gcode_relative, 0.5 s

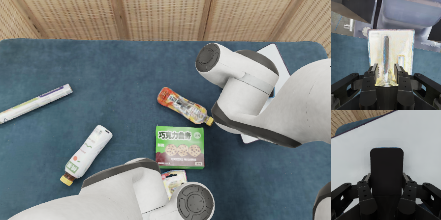R 540 -274 144, 20 -60 -78, -97 -3 -23, 50. L 168 -63 53, 0 1 -100, -25 97 0, 31. Camera 147 -8 863, 38 3 -92, 8 -100 1

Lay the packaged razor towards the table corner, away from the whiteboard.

T1 G91 G1 X0.0 Y0.0 Z0.0 A0.0 B0.0 C0.0 S9.8
T2 G91 G1 X0.3 Y-0.3 Z-13.0
